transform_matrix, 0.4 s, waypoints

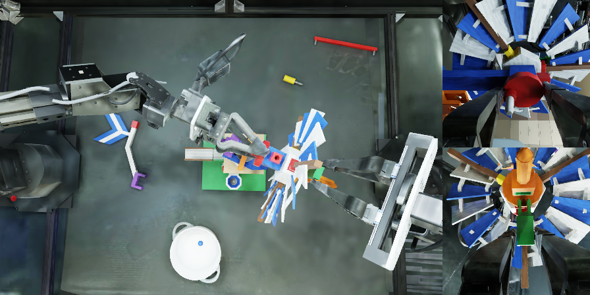R 1 -132 329, 30 71 -64, -92 40 2, 17. L 34 -55 270, -40 -92 -5, 0 -5 100, 42. Camera 2 -4 694, 9 2 -100, 1 -100 -2
right matrix: -0.268 -0.916 0.298 0.001 -0.584 0.401 0.706 -0.132 -0.766 0.016 -0.642 0.329; gripper: 0.017
left matrix: 0.917 -0.002 -0.399 0.034 -0.398 -0.050 -0.916 -0.055 -0.018 0.999 -0.047 0.270; gripper: 0.042

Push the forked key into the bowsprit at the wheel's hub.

right matrix: -0.268 -0.916 0.299 0.002 -0.587 0.401 0.703 -0.132 -0.764 0.013 -0.645 0.325; gripper: 0.000
left matrix: 0.918 -0.003 -0.398 0.034 -0.397 -0.051 -0.916 -0.055 -0.018 0.999 -0.048 0.270; gripper: 0.000
